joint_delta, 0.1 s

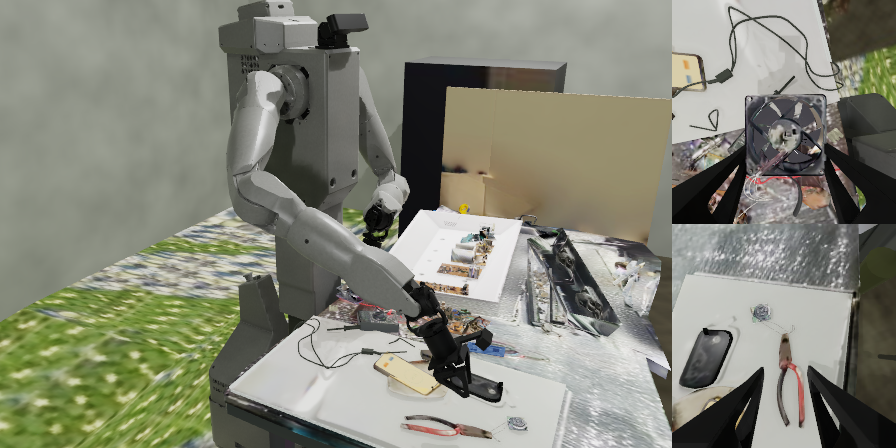R joints -52 -51 73 58 -68 -34 10, 745 -446 125, 51 14 -85, 25 -97 0, 51. L joints 16 21 -64 -108 -31 54 62, 296 -155 118, -5 -43 -90, -99 14 -1, 78. Torso joints -229. Base. Head 0 68. Camera 1116 -1491 888, -53 78 -34, 83 56 0

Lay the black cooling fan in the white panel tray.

R499500500500500500499501 L471523527485490502497460 B500500500
